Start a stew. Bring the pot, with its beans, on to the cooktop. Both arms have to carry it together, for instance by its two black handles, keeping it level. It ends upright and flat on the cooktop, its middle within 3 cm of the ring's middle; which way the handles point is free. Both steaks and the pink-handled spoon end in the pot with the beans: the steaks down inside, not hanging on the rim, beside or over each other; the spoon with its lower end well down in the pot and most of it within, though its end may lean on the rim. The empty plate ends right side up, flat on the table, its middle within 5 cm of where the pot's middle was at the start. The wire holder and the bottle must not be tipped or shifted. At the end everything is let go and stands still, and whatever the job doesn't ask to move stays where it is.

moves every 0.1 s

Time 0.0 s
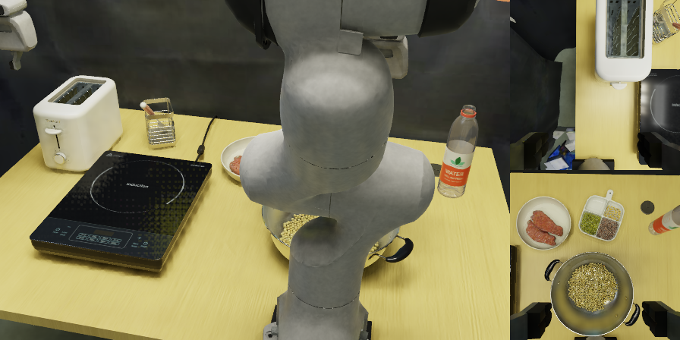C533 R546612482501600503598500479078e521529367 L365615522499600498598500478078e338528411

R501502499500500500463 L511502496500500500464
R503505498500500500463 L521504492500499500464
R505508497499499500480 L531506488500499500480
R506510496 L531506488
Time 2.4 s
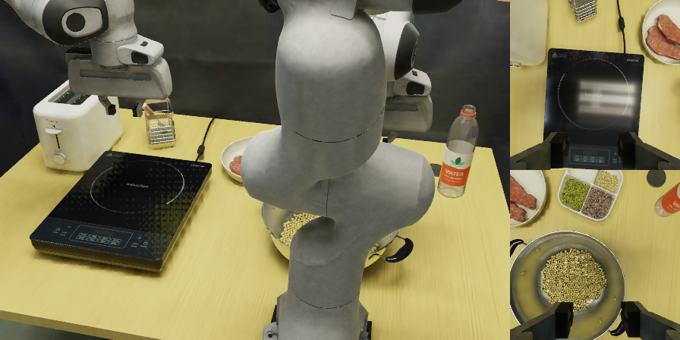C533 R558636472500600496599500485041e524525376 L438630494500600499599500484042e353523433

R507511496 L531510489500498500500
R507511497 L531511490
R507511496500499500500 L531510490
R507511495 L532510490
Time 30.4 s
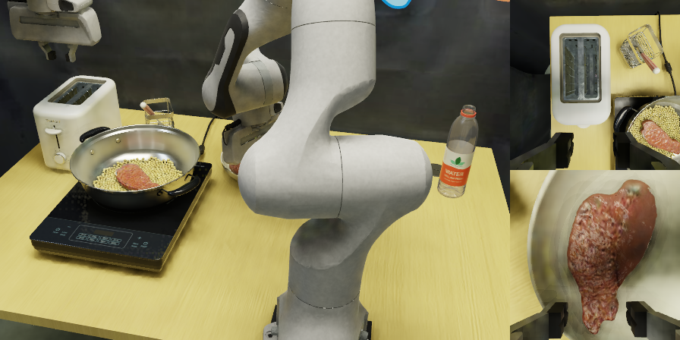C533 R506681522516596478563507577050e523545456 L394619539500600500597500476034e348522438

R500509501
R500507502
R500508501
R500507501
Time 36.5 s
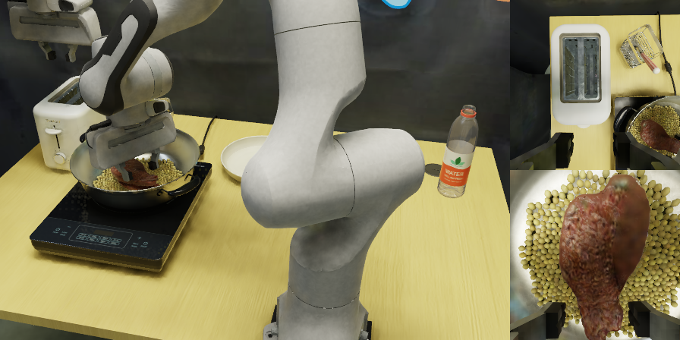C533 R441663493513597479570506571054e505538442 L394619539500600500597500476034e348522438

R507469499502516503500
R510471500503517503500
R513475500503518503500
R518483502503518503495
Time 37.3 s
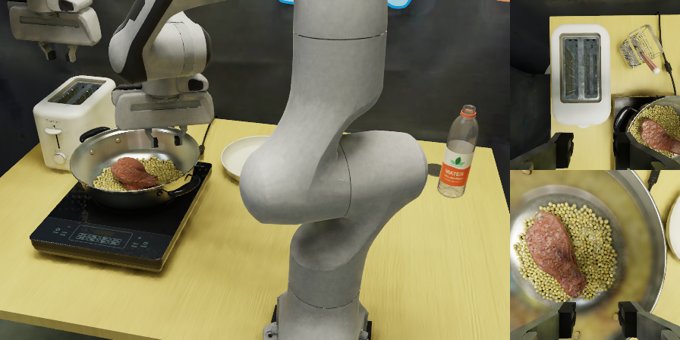C533 R457649497496599485596507526037e515528426 L394619539500600500597500476034e348522438

R531502506503517504500
R532502505503517503500
R531502506503517503500
R531501507503517503500
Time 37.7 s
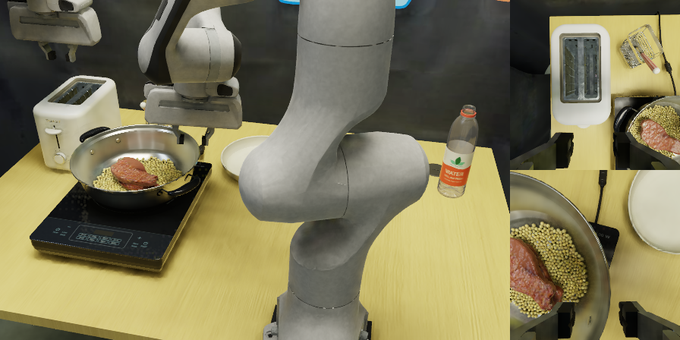C533 R471649500489599492599511501038e518526422 L394619539500600500597500476034e348522439

R531502507503517503500
R532503506504517502500 L510502503497500501500
R532505505504518502500 L520505505495500502500
R530506505504518503500 L530508508493500503500
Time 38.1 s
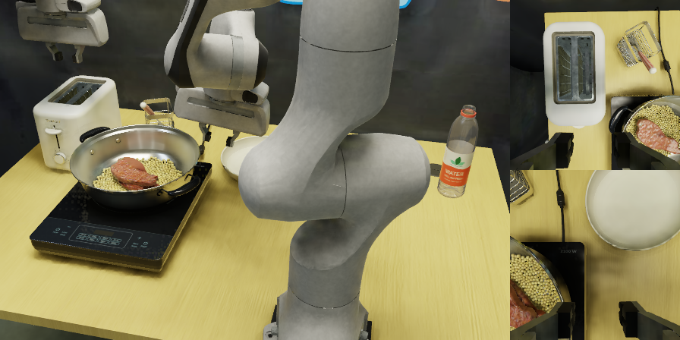C533 R484651503485599500596514475038e521525419 L399620540498600496597501475034e350522444

R530507506503517503500 L530509509493500503500
R529509507503517503500 L528508509493500503500
R529511507503518503500 L528509509493500503500
R528514506504518503500 L528512508493499504500
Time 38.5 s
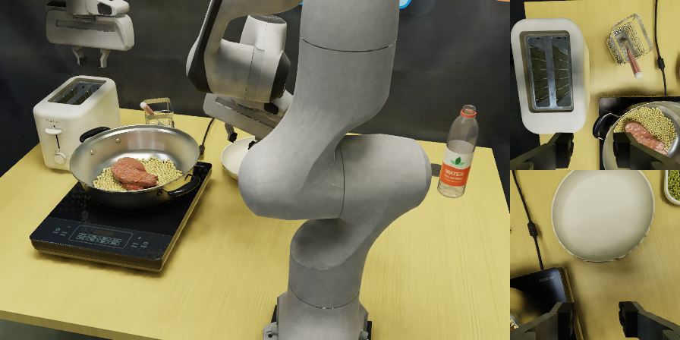C533 R497654505482598509585520452038e522525421 L411624543494599486597502475034e356524457

R527516506504517502500 L527513508493499504500
R526517506504517502500 L527513508492500503500
R526518507503517503500 L526514508492500503500
R526520507503517503500 L525517508492499503500
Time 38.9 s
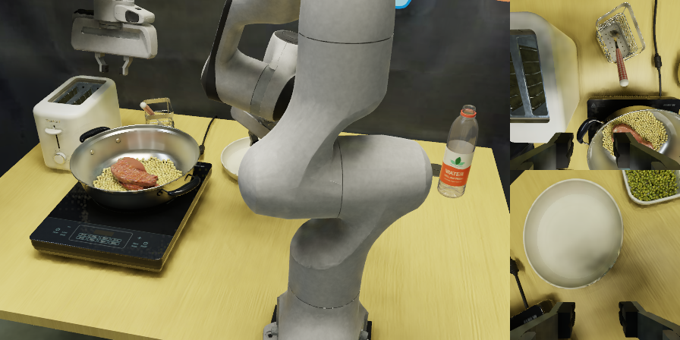C533 R508661508482597518569525432038e523527427 L421631546490596475597504476034e363529470

R523520507503517503500 L524517507493499503500
R513513505502510501500 L514510505495500502500
R510511503502507501500 L511508504496500502500
R511510503502509501500 L510508503496500502500
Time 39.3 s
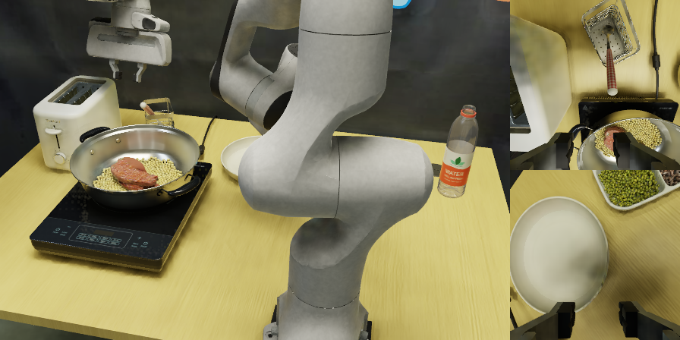C533 R515667509484596524556529422038e525530434 L427635548487594468597505476034e367534479

R514514503502509501500 L513512503496500502500
R510512504502507501500 L511511503497500502500
R506507503502505501500 L506506502497500502500
R505505501501504501500 L505504502
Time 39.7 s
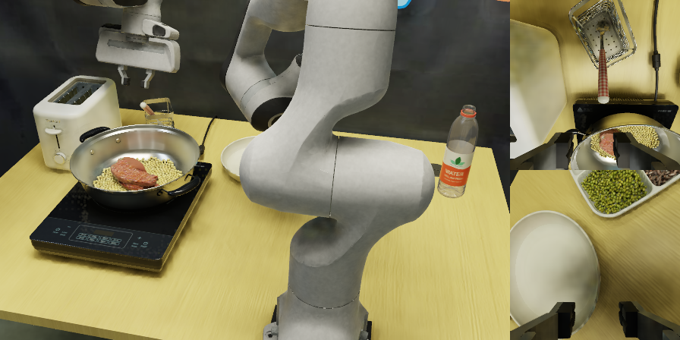C533 R519671510485595527548531418038e528533441 L431639549485592464597506475034e370538484

R504505501500503500500 L506506502498500501500
R504504501501503500500 L506506502498500501500
R504504501501503500500 L505506502
R505505502501503501500 L505505502498499501500
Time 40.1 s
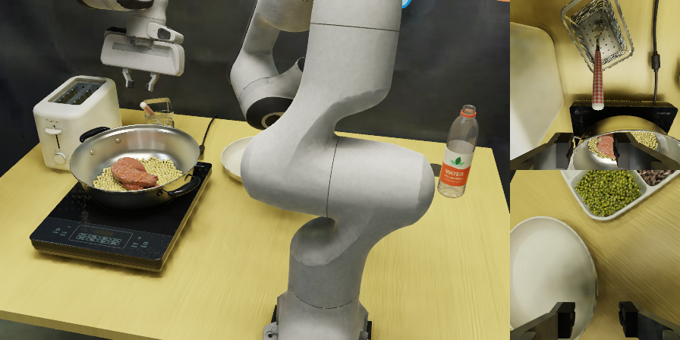C533 R520672511485595529544532416038e531535443 L433642549484591461597506475034e372540487

R503504501 L503504501
R500502500 L503501501
L501499500
hold
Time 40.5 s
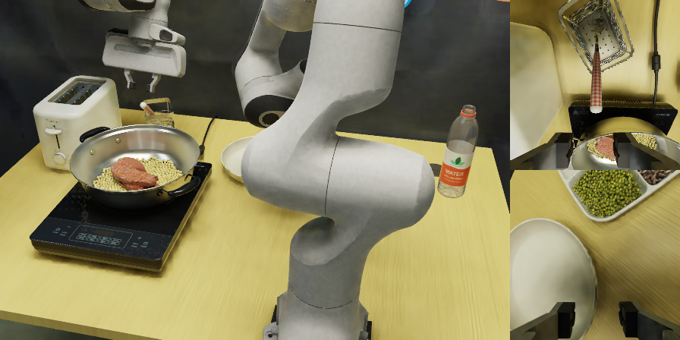C533 R521673511485594529543533416038e532536445 L434642549484590460597506476034e373542488

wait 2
R499507502 L502507503500502500500
R498514504 L503515507500503500500
R498517506 L503521509
R499514507 L502520507
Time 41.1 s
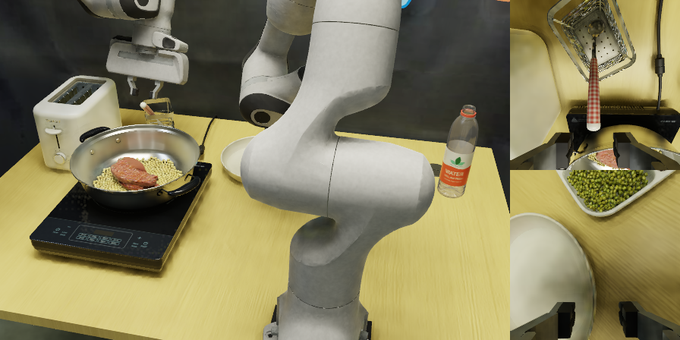C533 R520678513485595529543532416038e532540450 L434648551483590460596506474034e374545491

R497510505 L500515504
R498509503 L500512502
R500509503 L500511501
R500507503500500500495 L499510501
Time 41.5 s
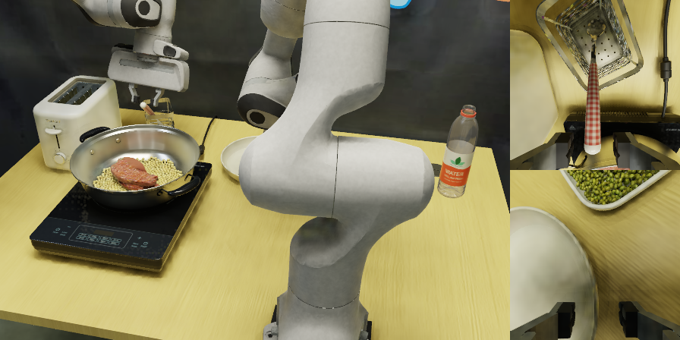C533 R519681514485595529543533416038e529542453 L434653552483590460596506474034e375547492

R499506502500500500495 L499508501
R499505502500500500491 L499508501
R500505502500500500494 L500509501
R500504502500500500492 L500507502
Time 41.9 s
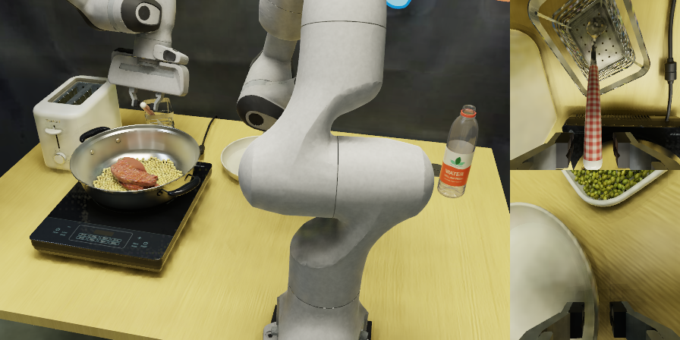C533 R519683514485595529543532416020e527543454 L434656552483590460596506474034e376547493

R499504501500500500491 L500505502500500500495
R499503502500500500493 L500503502500500500495
R500503501500500500495 L500503501500500500491
R500502501500500500495 L500503501500501500491
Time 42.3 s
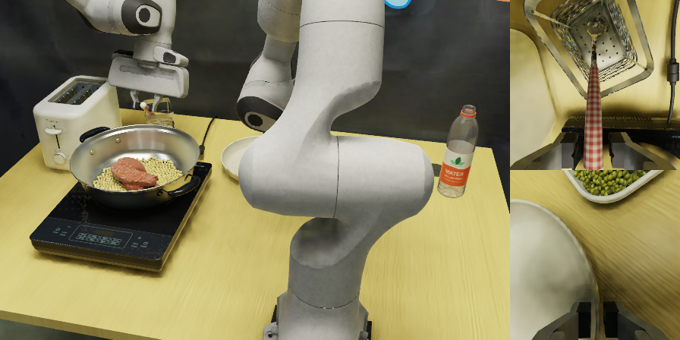C533 R519684515485595529543532416007e527544455 L434657552483590460596506473020e376548494

R500501501500500500495 L500502501500501500491
R500500501500500500496 L500501501500500500494
R500501500500500500495 L500501501500500500495
R500501500500500500495 L500501501500500500495
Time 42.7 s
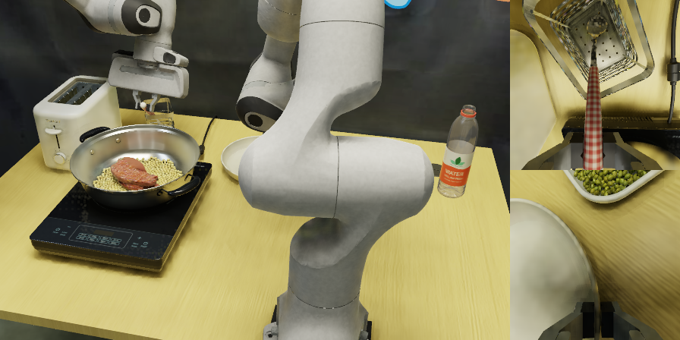C533 R519684515486595529543532416005e527544455 L434657552483590460596506473014e376548494

R500501500500500500506 L500501501500500500506
R503496499500497500500 L500489497
R507491497500494500500 L499477493
R511486494500493500500 L498464488
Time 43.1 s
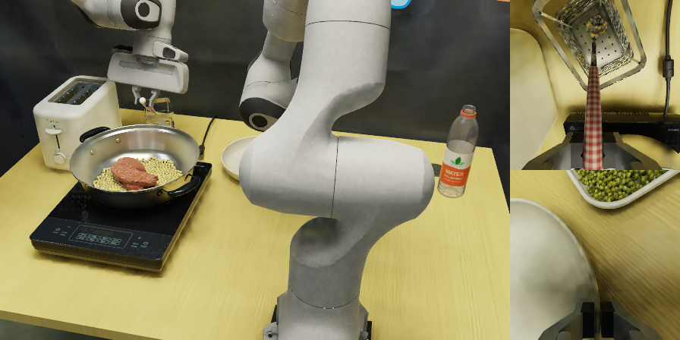C533 R521682514484595528548532418005e530543454 L434651550483590460596506473014e375546491

R512484492500492500500 L496462487
R509485491500491501500 L496466486
R504491494500495501500 L498481492
R507491494500495500500 L498479491
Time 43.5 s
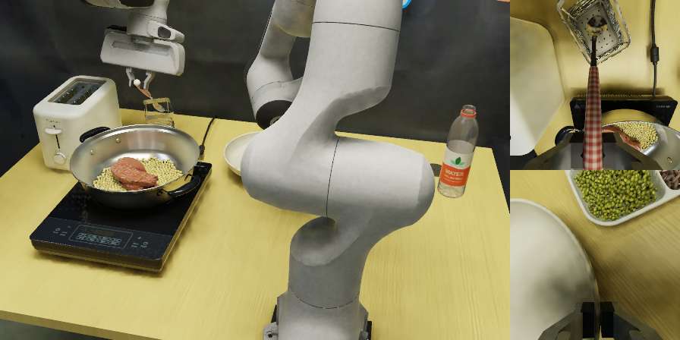C533 R524678512481595526556532423005e534537447 L433639547483590460596506473014e372539484

R509492493500492500500 L497474490
R512489489500491500500 L497463486
R507491492500495500500 L497475491
R509493491500493500500 L501487487501498500500
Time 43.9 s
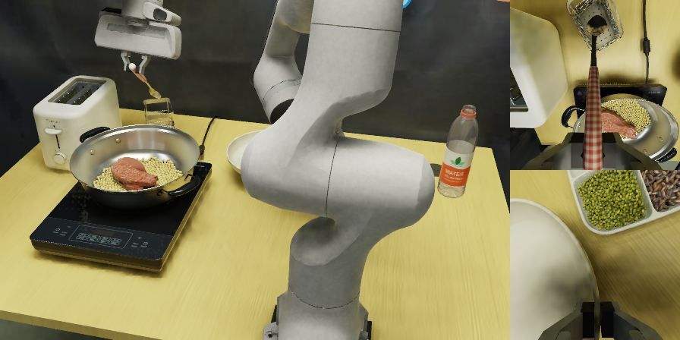C533 R528675509479595524564532430005e534534442 L432628543483590461596506473014e369534478

R513493486500489500500 L503490482503496500500
R520491481500488501500 L507488476508491500500
R519492480500488501500 L508493474511487501500
R516497480499487500500 L510507473511485500500
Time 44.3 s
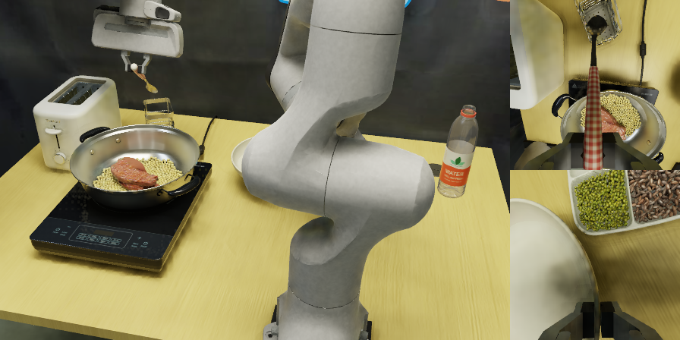C533 R535673502475595520575532442005e535531436 L436626534487594469599510489014e366529469

R517499479499488500500 L512512473511485500500
R517499480500489500500 L512509472511486500500
R518499480500489500500 L511508471511486501500
R516499479500488500500 L511509472511486501500
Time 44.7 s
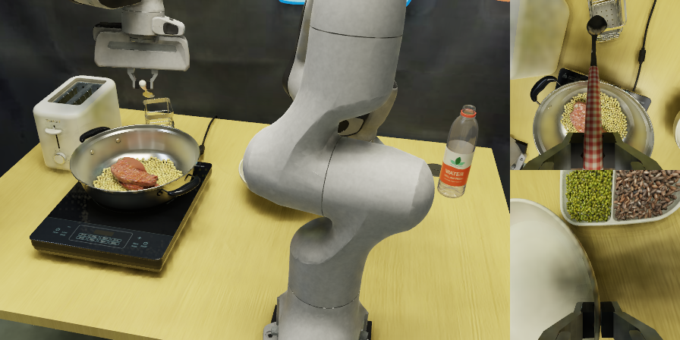C533 R542673494472595515584532456005e537529432 L441630523492598482599510512014e365526461

R516498479500488501500 L511510473512486501500
R517498479500489501500 L510509474512486501500
R517499480500489500500 L510509475511487501500
R517500480500489500500 L510509475509489500500
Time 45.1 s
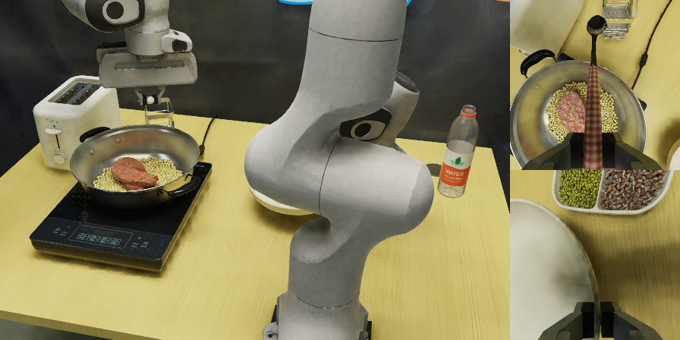C533 R549673486470595510590532471005e538528428 L447634512493600495594508533014e364525455

R516499479500489500500 L511510474508491500500
R517499479500488500500 L511510473507492501500
R516499479499489500500 L512510472507492501500
R516500479499489501500 L512511473507492500500
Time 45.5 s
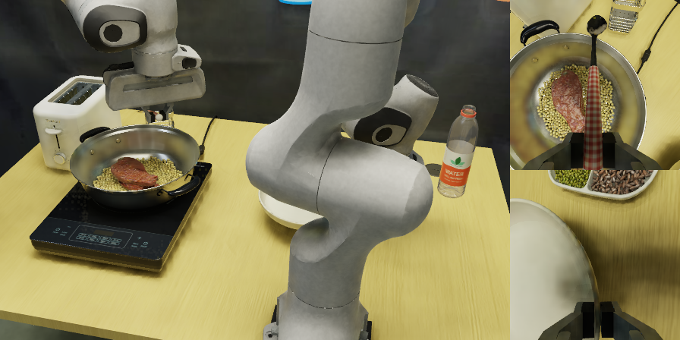C533 R556674478468595505594532486005e541527426 L452638500493600504589505545014e365525452

R516501479500489500500 L512513473507492500500
R516504480500489500500 L511518476507491501500
R514507481500488500500 L511520479507491501500
R512512483499492501500 L508527485504495500500
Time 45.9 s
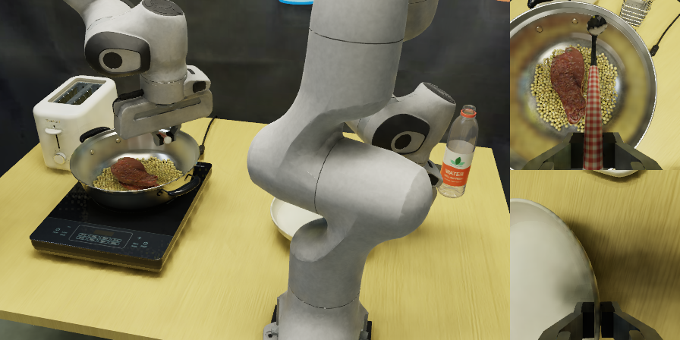C533 R562676470468595500595532501005e543528425 L457646490491599512583501555014e369526454

R510515485500497500500 L505529490
R505510492 L501519497
R501507497 L500515500
R500505498 L500513500
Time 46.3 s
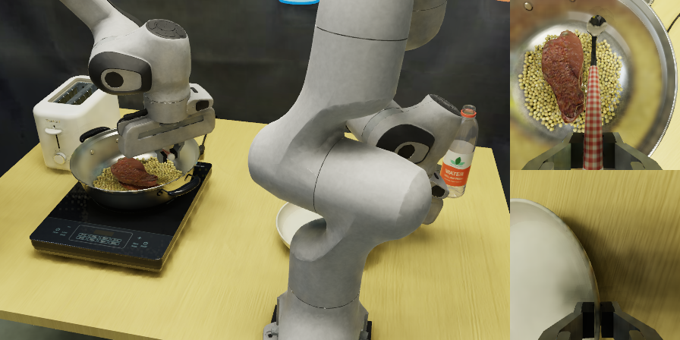C533 R564680467468595499595532503005e547529428 L457654489491599513583500556014e374529458

R501507497 L500519499
R501506497 L501516500
R500504500 L501509501
R500502500 L501506500
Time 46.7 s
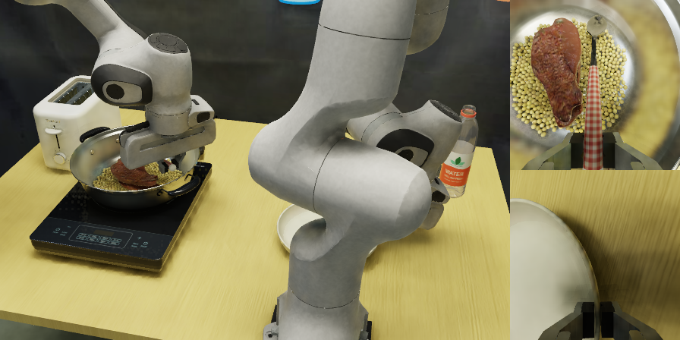C533 R565683466468595499595532503005e549531430 L457660488491599512583501556014e377531462

R500502500 L500508499
R500502500 L500508500
R499502500 L500507501
R499502500 L500506500
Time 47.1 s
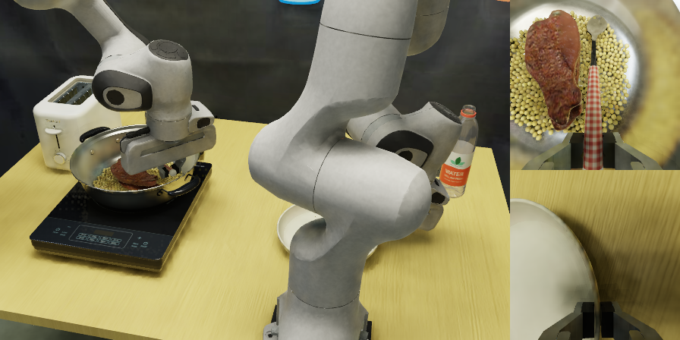C533 R565683466468595499595532503005e549531431 L457663488491599512583501556014e379532463

R499501499 L500506500
R500501499 L500503500
hold
hold
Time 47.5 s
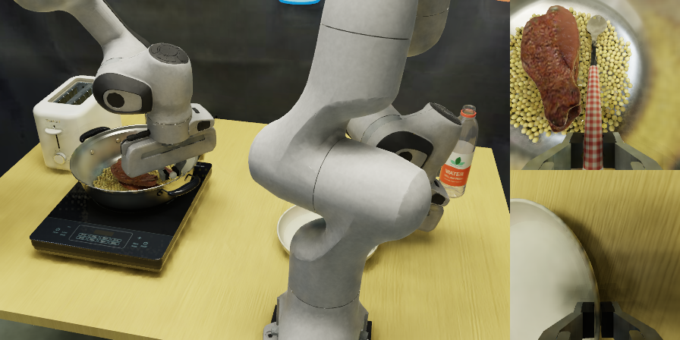C533 R565684466468595499595532503005e550531432 L457664488491599512583500556014e380532464

hold
hold
R500499500500500501530 L500500500500500500514
R500499500500500500530 L500499500500500500513
R500498500500500500520 L500498500500500500510
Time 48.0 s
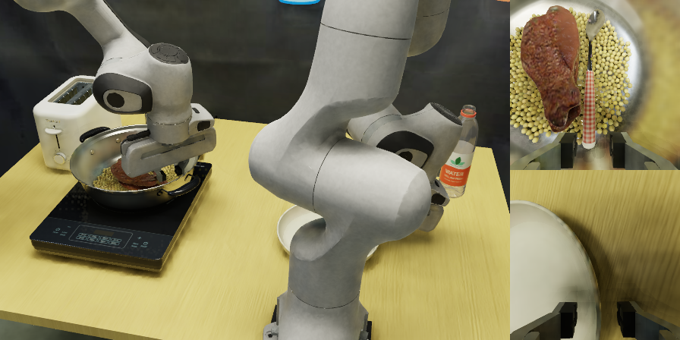C533 R565684466468595500595532503035e549531431 L457664488491599513583500556028e379532464

R500497500 L500497500
R503487500 L499484499
R507477500 L499472499
R509461499 L496453499500500501512
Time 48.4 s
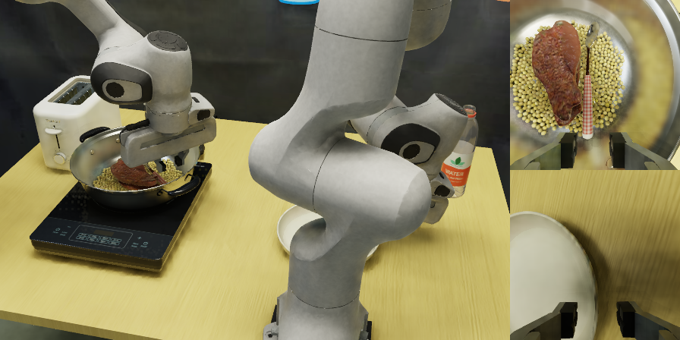C533 R567677466468595500595532503034e545528425 L458655489491599513583500556030e375529459

R508452498 L492446498500500501512
R504448498 L485444497499500500508
R501449497 L480447497
R499462497 L481460498
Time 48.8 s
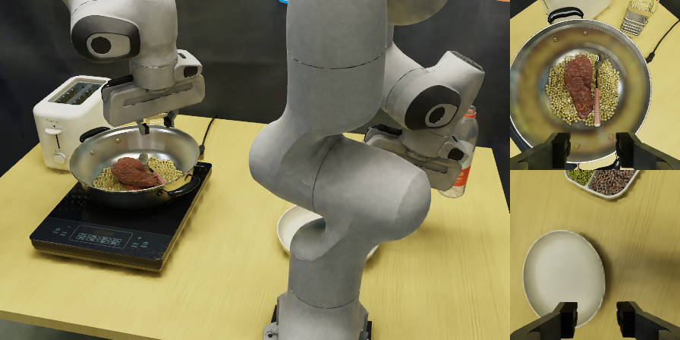C533 R569657466468595500595532503034e533522406 L452633488492599513583499556039e361523444

R499472497 L486470498
R499489498 L494488498
R500497498 L497497499
L499503499
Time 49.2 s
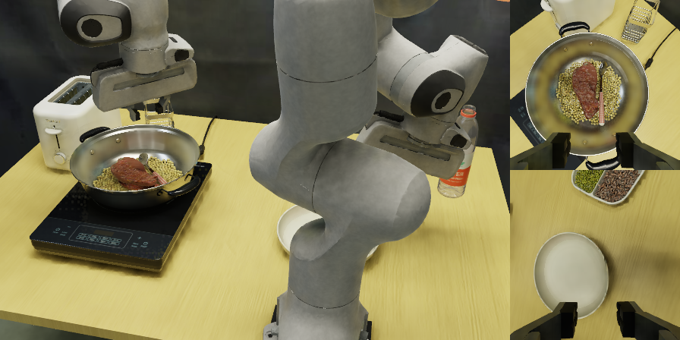C533 R569652466468595500595532503034e529522400 L449627488491599513583500556039e356522439

hold
hold
hold
hold
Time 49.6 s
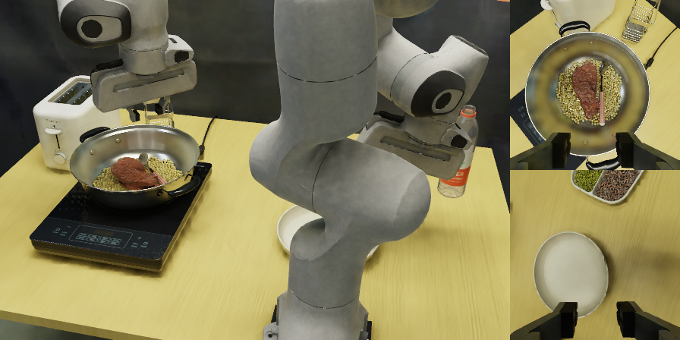C533 R569652466468595500595532503034e529522400 L449628488491599513583500556039e356522439

hold
hold
hold
hold
